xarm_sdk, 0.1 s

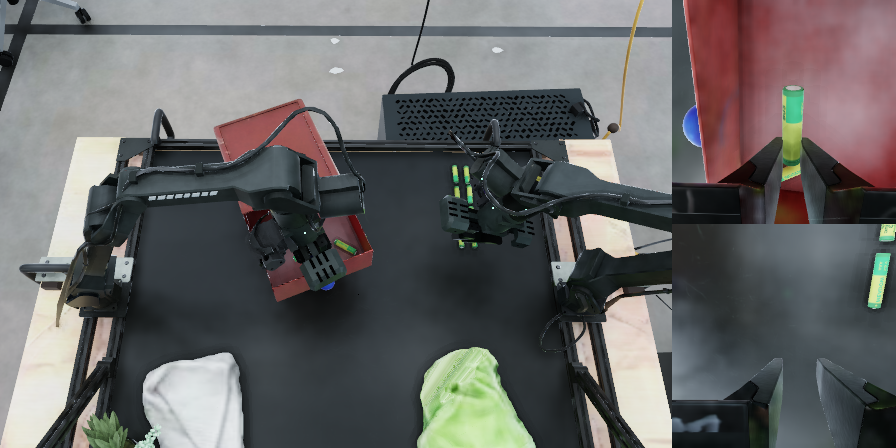R 96 -230 109, 1 45 -89, 1 -89 -45, 19. L 31 44 208, 0 -13 -99, 89 46 -6, 9. Camera -309 -5 1037, 42 1 -91, 1 -100 -1
right.set_servo_cartesian([96.2, -230.4, 109.1, -153.4, -0.6, 0.3])
right.set_gripper_position(199)
left.set_servo_cartesian([31.4, 44.3, 207.6, -176.7, 6.6, 117.6])
left.set_gripper_position(98)

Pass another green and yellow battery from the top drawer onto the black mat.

right.set_servo_cartesian([92.2, -222.0, 120.6, -149.0, -0.7, 0.2])
right.set_gripper_position(202)
left.set_servo_cartesian([34.2, 34.4, 218.3, -171.6, 8.3, 124.4])
left.set_gripper_position(0)
